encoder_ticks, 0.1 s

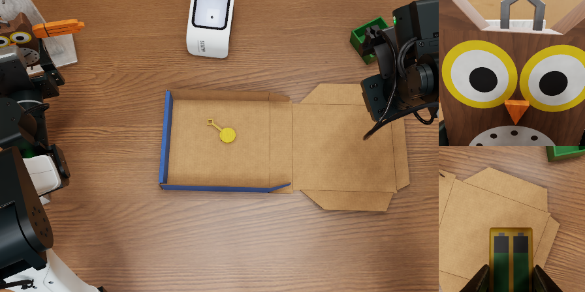R joints 8 92 80 -59 0 -10, 361 -201 183, 33 4 -94, 29 -96 6, 30. L joints 22 112 42 71 10 2, 472 414 177, 98 22 1, 22 -98 0, 77. Camera 35 39 905, 32 3 -95, -1 -100 -4
2139,3095,2963,1380,2049,1939,30,2299,3323,2524,2859,2157,2068,77

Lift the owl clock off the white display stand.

2139,3095,2963,1380,2049,1939,23,2292,3319,2526,2852,2153,2069,56
